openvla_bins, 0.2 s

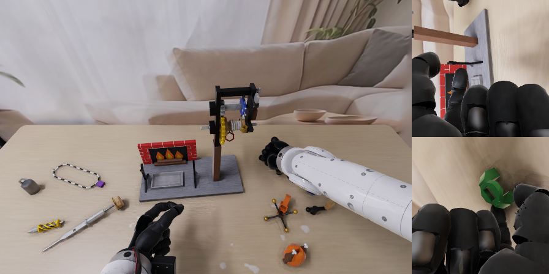R 247 102 753, 20 64 74, 30 68 -67, 23, tips -10 -135 200, 8 -164 201, -4 -123 119, -5 -129 104, 21 -117 97. L -65 168 503, 64 -64 41, -31 28 91, 26, tips -17 141 203, 4 168 192, -4 127 108, 4 136 94, 15 128 80. Camera 622, -1 -70 -72

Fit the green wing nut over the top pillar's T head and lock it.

128 128 128 129 128 128 0 134 123 125 131 135 123 128 128 128 128 128 128 128 128 128 128 128 128 128 128 128 65 128 128 128 128 128 128 128 128 128 128 128 128 128 128 128
